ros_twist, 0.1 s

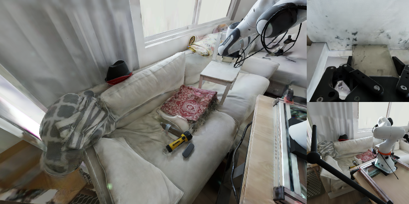R 427 -730 377, -5 -56 -83, 100 -6 -2, 85. Camera 322 482 825, 48 -54 -69, -78 -62 -7

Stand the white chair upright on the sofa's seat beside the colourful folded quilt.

twist: {linear: {x: 0.000, y: 0.004, z: -0.028}, angular: {x: 0.00, y: 0.00, z: 0.00}}
gripper: {position: 0.045}
